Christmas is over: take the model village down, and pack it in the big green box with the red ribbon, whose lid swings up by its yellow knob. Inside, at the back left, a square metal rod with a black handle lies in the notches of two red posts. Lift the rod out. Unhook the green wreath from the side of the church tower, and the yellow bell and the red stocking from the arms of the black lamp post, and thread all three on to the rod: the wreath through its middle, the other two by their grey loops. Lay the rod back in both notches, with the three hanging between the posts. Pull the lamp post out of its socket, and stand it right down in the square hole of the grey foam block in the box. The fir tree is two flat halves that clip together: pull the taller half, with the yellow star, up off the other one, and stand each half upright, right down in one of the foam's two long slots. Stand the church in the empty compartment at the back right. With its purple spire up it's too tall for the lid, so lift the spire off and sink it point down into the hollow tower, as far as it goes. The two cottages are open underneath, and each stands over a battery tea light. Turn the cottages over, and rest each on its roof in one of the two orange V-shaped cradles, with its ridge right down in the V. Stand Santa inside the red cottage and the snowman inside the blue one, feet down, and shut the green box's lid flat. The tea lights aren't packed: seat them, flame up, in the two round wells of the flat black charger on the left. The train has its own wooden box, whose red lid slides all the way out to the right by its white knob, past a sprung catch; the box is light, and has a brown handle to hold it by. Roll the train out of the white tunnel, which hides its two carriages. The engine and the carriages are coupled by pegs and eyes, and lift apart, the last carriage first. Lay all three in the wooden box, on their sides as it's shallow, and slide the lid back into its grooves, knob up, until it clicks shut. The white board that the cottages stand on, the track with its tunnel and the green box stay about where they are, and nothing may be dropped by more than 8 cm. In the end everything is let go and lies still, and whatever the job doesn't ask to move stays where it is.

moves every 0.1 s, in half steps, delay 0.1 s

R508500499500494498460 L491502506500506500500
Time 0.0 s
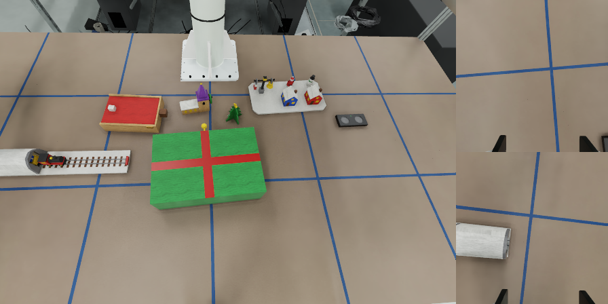C565 R293621317485599502402485484088 L704619337505600497400505503088

R516500501498488498460 L479502512500512500500
R524500500499484496460 L470502519500516502500
R526500501499484496490 L468502519500516502500
R529500499499482496470 L466502520500518502500
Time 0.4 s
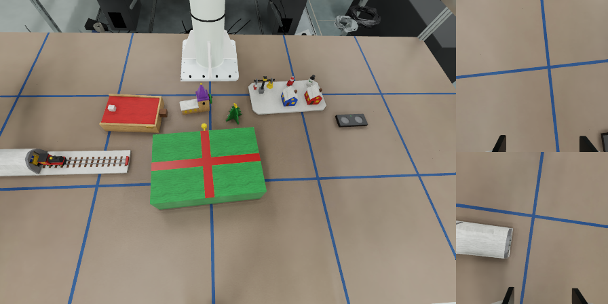C565 R295621317486599501403486480060 L702620339504600496400505508088

R531500500499480496484 L463502522500520502500
R533500500499478496500 L461504523500522502500
R533500500499478494500 L459504525500522502500
R535500500499478494500 L457504525500522502500
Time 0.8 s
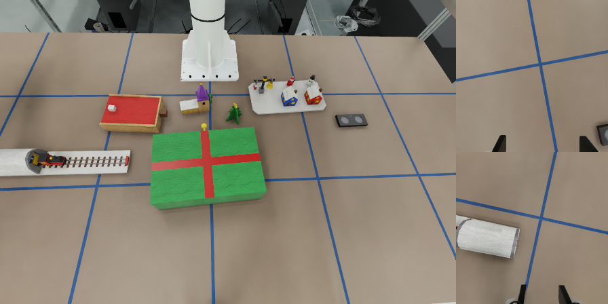C565 R298621317487599500405488472044 L698620341503600496401504516088

R531500500499480494500 L461502521500520502500
R531500500499480496500 L461502521498520502500
R531500500499480496500 L461502521498520502500
R533500500499478496500 L459504523498522502500
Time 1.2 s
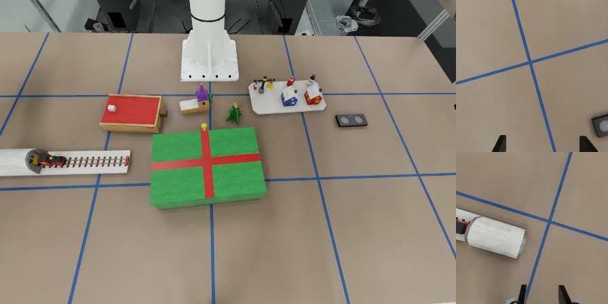C565 R302621317490599499407490464044 L693621344502600496403503524088

R535500500499478494500 L459504525500522502500
R535500500499476494500 L457504525500524502500
R531500500499480494500 L461502523500520502500
R531500500499480496500 L461502523500520502500
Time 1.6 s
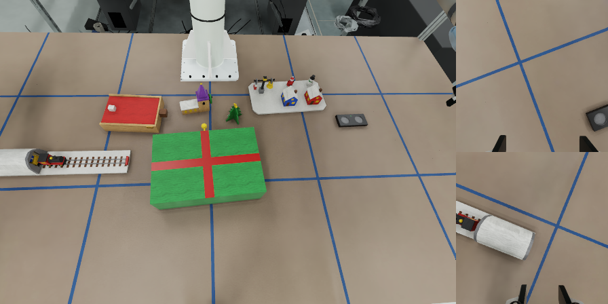C565 R305621317492600497411492456044 L688621347501600495406503533088

R533500500499480496500 L461502523500520502500
R535500500497478495500 L459502523500522502500
R535500500497476493500 L459504525500524502500
R535500500497476493500 L457504525500524502500
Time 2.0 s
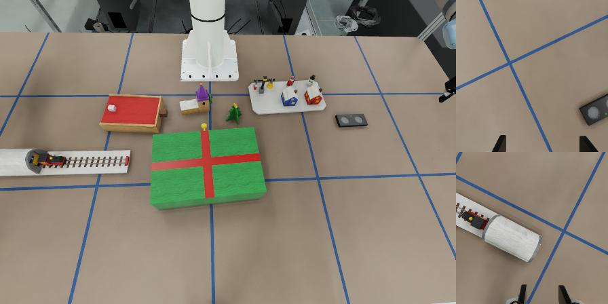C565 R309621317494600496414493449044 L684622350500600495409502541088

R531500500499478494500 L461504521500520502500
R531500500499480494500 L461502523500520502500
R533500500499480496500 L461502523500520502500
R535500500499478496500 L459502525498522502500
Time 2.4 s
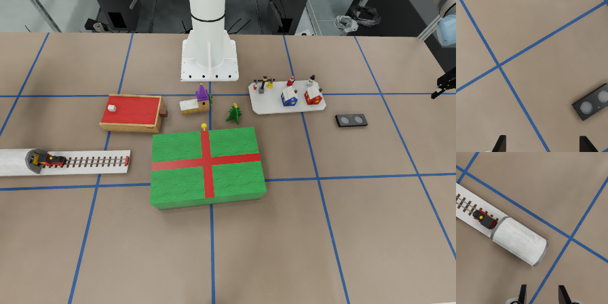C565 R313621317497600495419495441044 L679622352499600495413501549088

R535500500499478496500 L457502525498524502500
R535498500499476494500 L457504525498524502500
R533498500499480494500 L461502521500520502500
R533498500499480494500 L461502523500520502500
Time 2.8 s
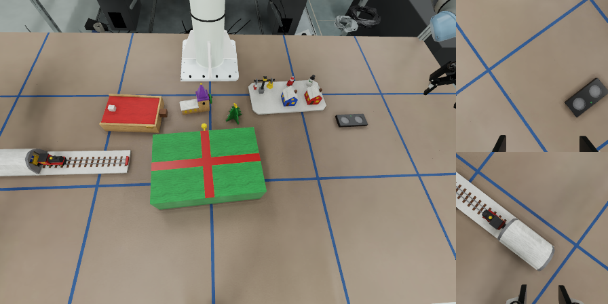C565 R316621317500600495425496434044 L674623355498600494418501557088

R533500500499480494500 L461502523500520502500
R533500500499478496500 L459502525500522502500
R535500500499476496500 L457504525500522502500
R535500500499476496500 L457504525500524502500
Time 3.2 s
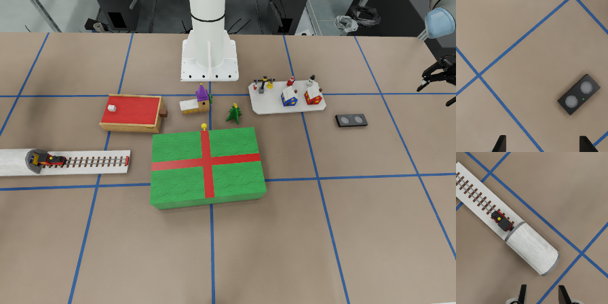C565 R320621317502600494430498428044 L670623358496600495423501563088

R533500500499480496500 L461504521500520502500
R533500500499480494500 L461502523500522502500
R533500500497480493500 L461502523500522502500
R535500500497478493500 L459502525500522502500
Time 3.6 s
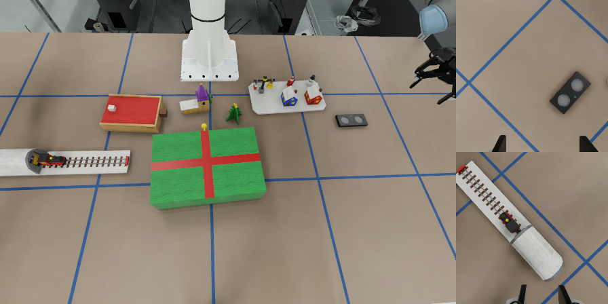C565 R323621317505600494437499423044 L665623361495600495429500570088

R537500499497476493500 L457502525500522502500
R536500501499476494500 L457502525498522502500
R533500500499480496500 L461502521498520502500
R533504500499480496500 L463502522498520502500
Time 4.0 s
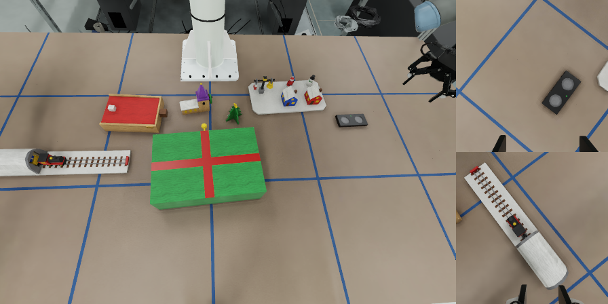C565 R327621317508600494444500417044 L660624364494600495435500576088

R533506500499478496500 L461502523500522502500
R535510500499478494500 L461504525500522502500
R535512500499476494500 L459504525500522502500
R535516498499476494500 L456504527500524502500
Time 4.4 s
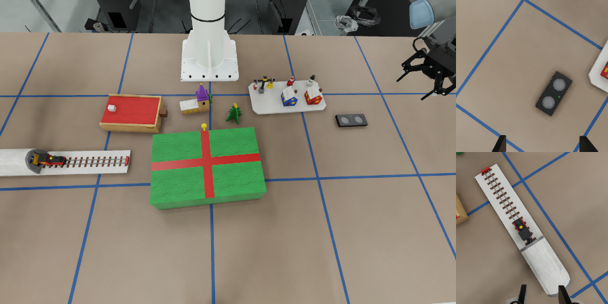C565 R331622317510599494452500413044 L656624367493600496442499582088

R531514500499480496500 L461502521500520502500
R531520500499480496500 L461502523500520502500
R533524500499480496500 L461502523500520502500
R533530500499478494500 L461502523498522502500
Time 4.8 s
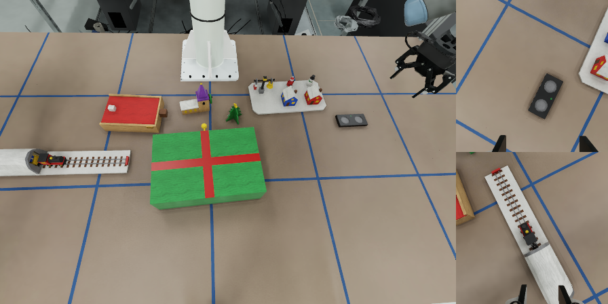C565 R335624317513599495459501409044 L651625370492600496450499586088

R535534500499478494500 L459502525498522502500
R535536500497478493500 L459502525498524502500
R531532500499480494500 L463502524500520502500
R529534499499480496500 L463502522500520502500
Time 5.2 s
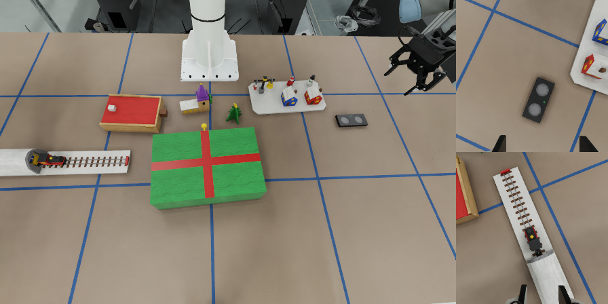C565 R339628317516599496468501405044 L646625373491599496458499591088

R528536501499482496500 L466502520500518502500
R529538499499482496500 L466502520500518502500
R529540499499482496500 L466502520500518500500
R529542499499482496500 L466502520500518500500
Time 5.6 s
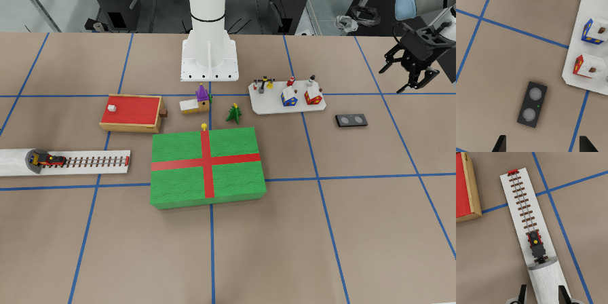C565 R342632317518598496475501403044 L642626375490599497465499594088

R526542501499482496500 L466502520500518500500
R526544501499482496500 L468502521498518502500
R522534500499486496500 L475502516498514502500
R522534500499486496500 L475502516498514502500
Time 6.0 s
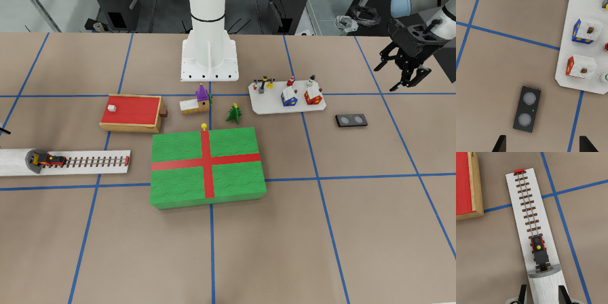C565 R345637317520598497482501402044 L638626377489599498472499596088

R522536500499486496500 L475502516500514502500
R522538500499484496500 L470502517500516502500
R524542500499484496500 L470502519500516502500
R524544500499484496500 L468502519500518502500
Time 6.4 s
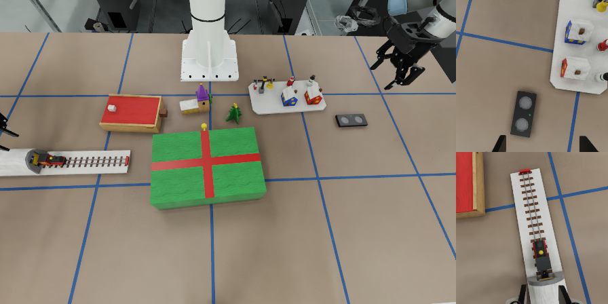C565 R347642317522598498488501401044 L635626379488599498477499597088

R526544501499484496500 L468502519500518502500
R526544501501484496500 L468502519500518500500
R522538500501486496500 L472500517500516500500
R520534500501486496500 L470500517500516500500
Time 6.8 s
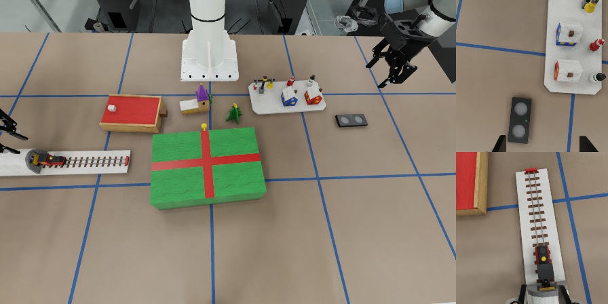C565 R350647317523597499494500400044 L632627382488599499485499599088

R518532499498488498500 L470502519500516502500
R518530499498488498500 L468502519500516502500
R518528501498488498500 L470502519498516502500
R516526501498490498500 L470502517498516502500
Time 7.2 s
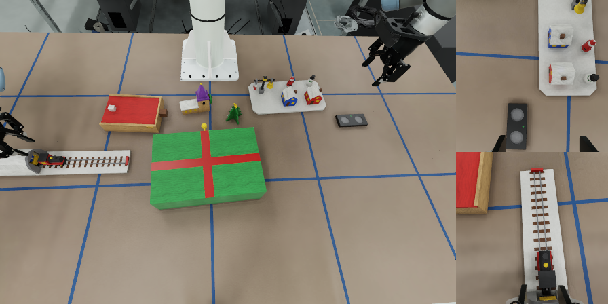C565 R352650317524597500499500400044 L628627384487599500491499600088

R514524501500490498500 L473502515498514502500
R512522500500492498500 L475500514500514502500
R512520500500492498500 L477500514500512502500
R512518500500492498500 L479500512500512500500
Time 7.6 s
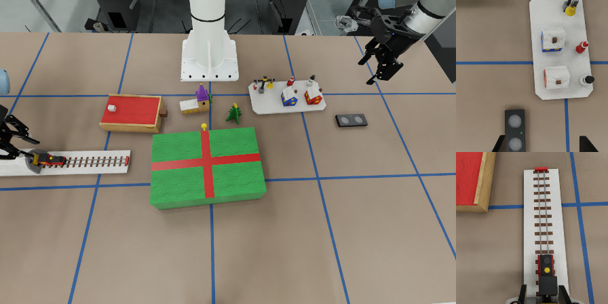C565 R353653317525597501503500400044 L625627386487599500497499600088

R510514500 L484500509500508500500
R506510499 L486500508500508500500
R504506499 L488500508500506500500
R504504499 L488500508500506500500
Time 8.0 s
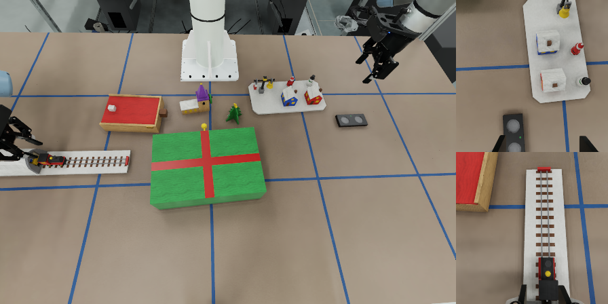C565 R354655317526597501505500400044 L623627387487599501501499600088

L488500508500506500500
L488500508500506500500
L489500506500506502500
L491500506
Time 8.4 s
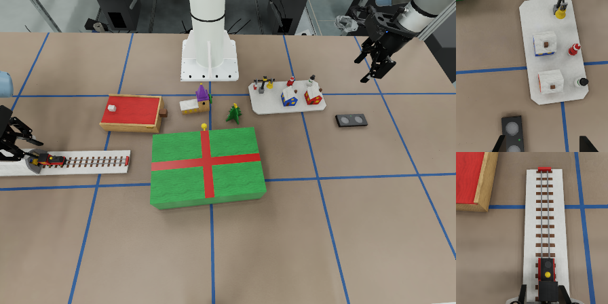C565 R355655317526597502505500400044 L622628388487599501503499600088

L491500504500506502500
L491500504
L491500504
L491500504500504500500
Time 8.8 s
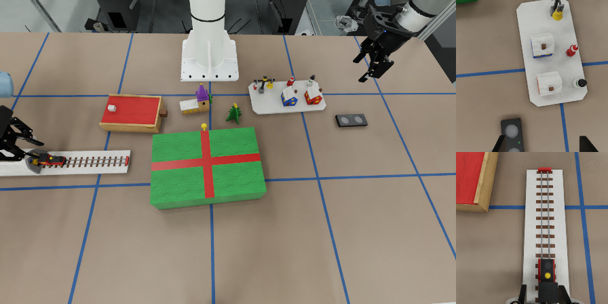C565 R355655317526597502505500400044 L621628388486599501505499600088

L491498504
L493498505498504500500
L493500505
L493500505500504500500
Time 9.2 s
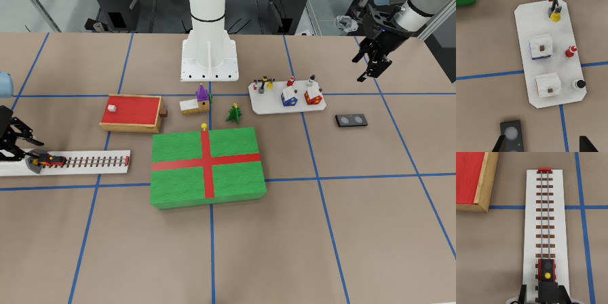C565 R355655317526597502505500400044 L620628389486599501507500600088

L493500505
L493500505500504500500
L493498503
L496498501
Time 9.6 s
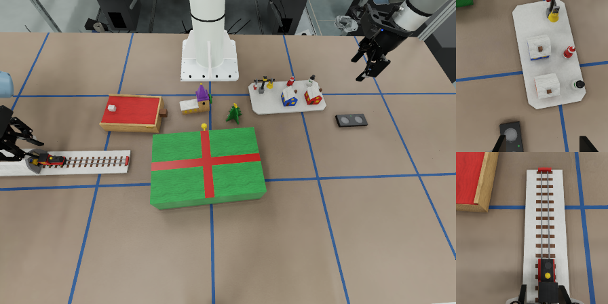C565 R355655317526597502505500400044 L619628389486599502508500600088

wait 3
R509500496
R520498489498502500500
R530498483
R529500485
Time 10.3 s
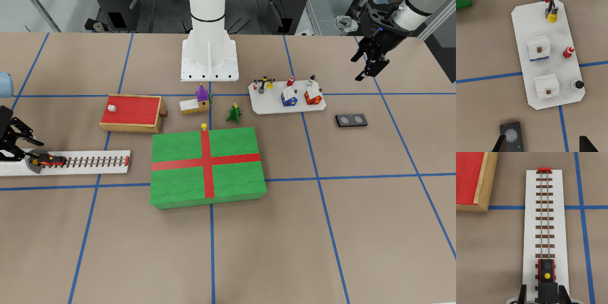C565 R356655316526597501505500400044 L619628389486599501509500600088

R527508487
R522518492
R518526493
R515528495
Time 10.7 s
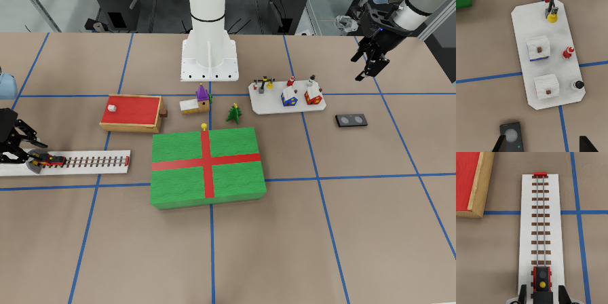C565 R359656315526597501504499400044 L619628389486599501509500600088

R513528496
R511528498
R510526500
R508524499
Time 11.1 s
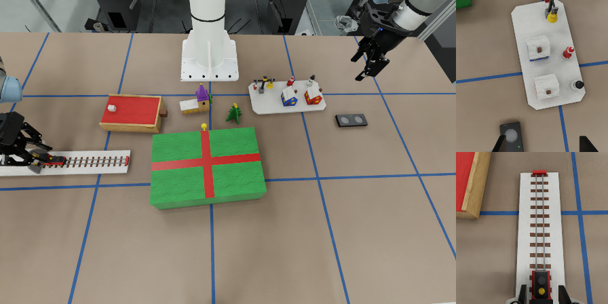C565 R360659315526597501504499400044 L619628389486599501509500600088

R508522499
R506520499
R506518499
R506516499
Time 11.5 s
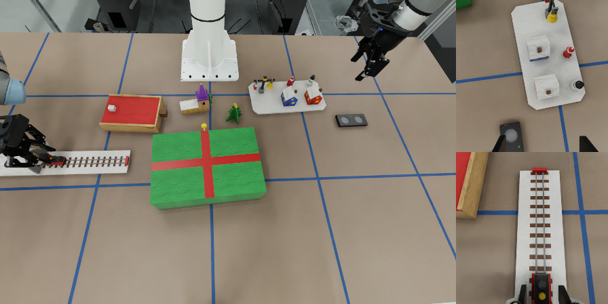C565 R361661315526597501504499400044 L619628389486599501509500600088

R506516499
R504514499
R504514501
R504512501
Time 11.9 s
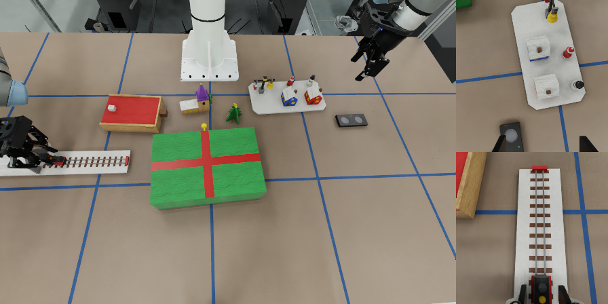C565 R361663315526597501504499400044 L619628389486599501509500600088

R504512501
R504510501
R504510499
R504510499
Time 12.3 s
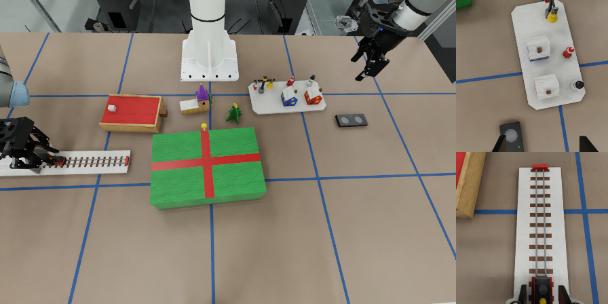C565 R361664315526597501504499400044 L619628389486599501509500600088

R504510499
R504510499
R504510501
R504510501
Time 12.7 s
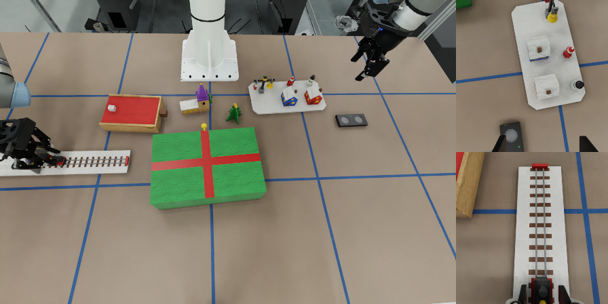C565 R362665315526597501504499400044 L619628389486599501509500600088

R504510501
R504510499
R502508498
R502506498
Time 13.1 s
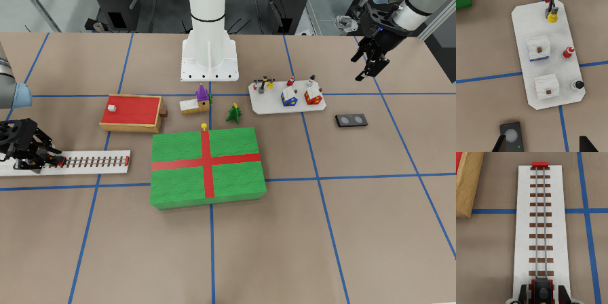C565 R362666315526597501504499400044 L619628389486599501509500600088

R502504500500502500460
R502502500500502500460
R502502500500500500460
hold
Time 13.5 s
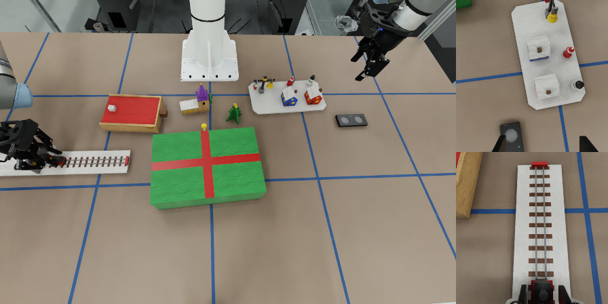C565 R362667315526597500504499400030 L619628389486599501509500600087

R500500500500500500470
R500500500500500500478
R500500500500500500478
R500500500500500500478
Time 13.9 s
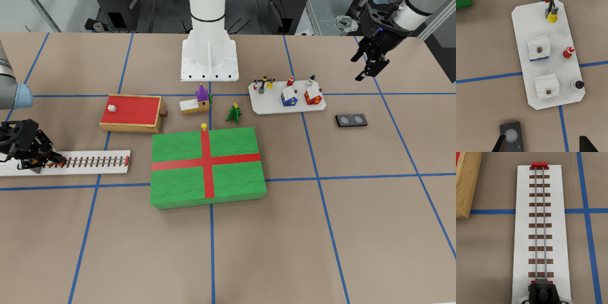C565 R362667315526597500504499400022 L619628389486599501509500600087

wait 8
R510500500
R522500502
R534500502
R540500501
R536500503
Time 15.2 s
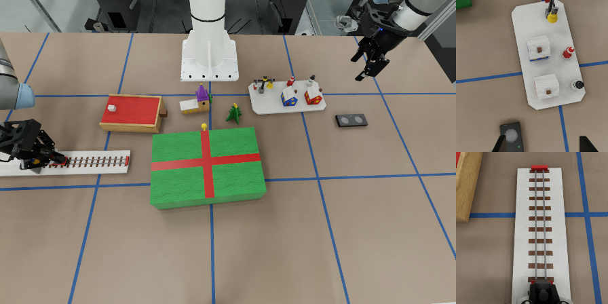C565 R365667315526597500504499400022 L619628389486599501509500600087

R538500503
R540500503
R542500502
R546500502
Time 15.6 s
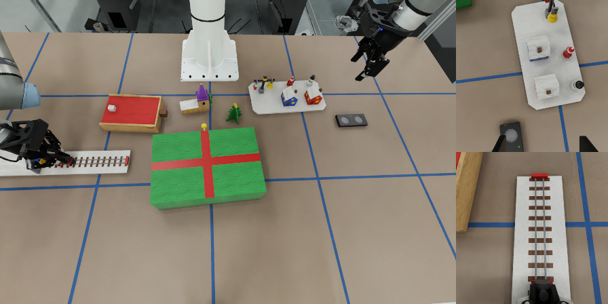C565 R370667315526597500504499400022 L619628389486599501509500600087

R546500502
R548500503
R548500503
R548500503
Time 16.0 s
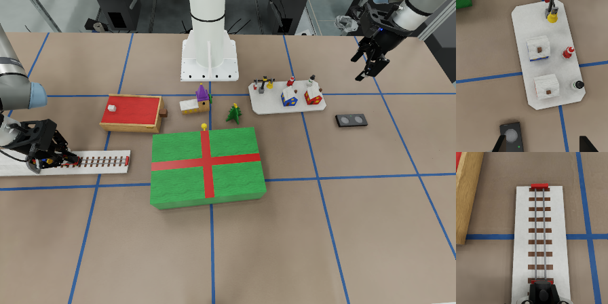C565 R376667315526597500504499400022 L619628389486599501509500600087

R548500503
R548500503
R548500503
R548500503
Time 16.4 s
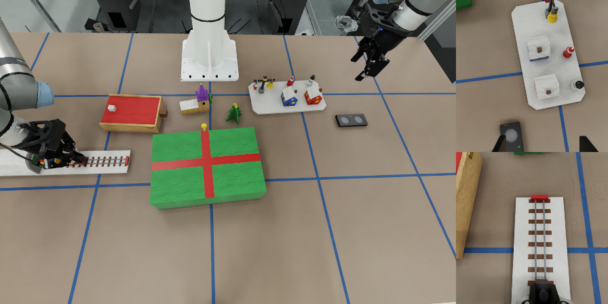C565 R382667315526597500504499400022 L619628389486599501509500600087

R548500503
R548500503
R548500503
R548500503
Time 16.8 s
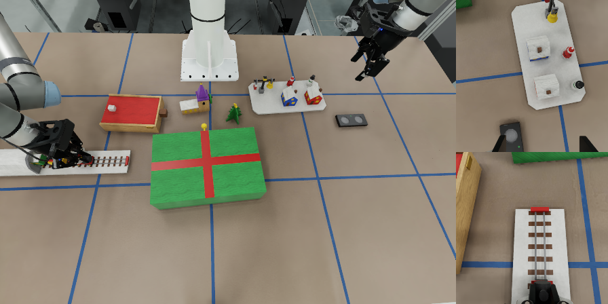C565 R388667316526597500504499400022 L619628389486599501509500600087

R548500503
R548500503
R548500503
R548500503
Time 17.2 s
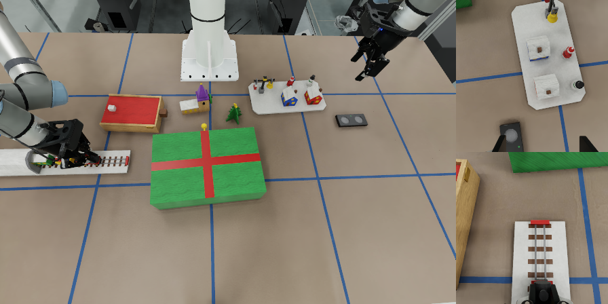C565 R394667316526597500504499400022 L619628389486599501509500600087

R546498502
R544500502
R542500502
R538500501
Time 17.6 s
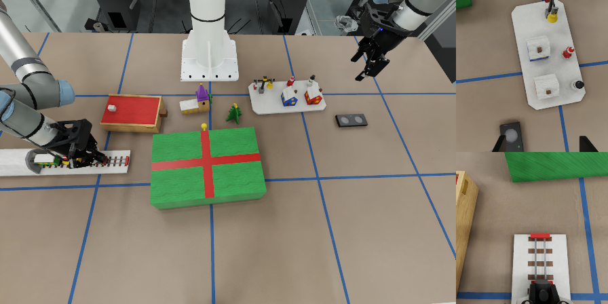C565 R400667316526597500504499400022 L619628389486599501509500600087

R536500503
R532500502
R528498501
R522498502
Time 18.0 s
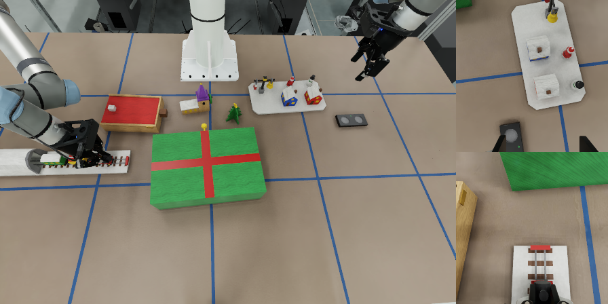C565 R404667316526597500504499400022 L619628389486599501509500600087

R520498502
R518500501
R518500501
R518500501
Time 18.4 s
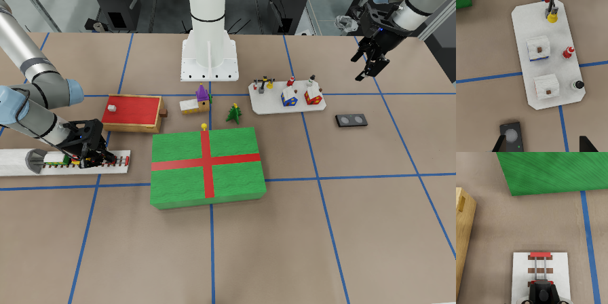C565 R406667317526597500504499400022 L619628389486599501509500600087

R516498501
R514498501
R512498500
R512498500
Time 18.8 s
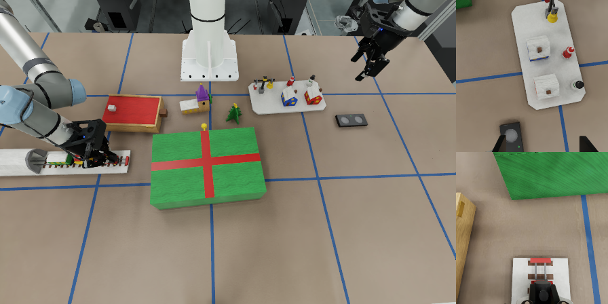C565 R408667317526597500504499400022 L619628389486599501509500600087

R510498500
R510498500
R510498500
R508498499
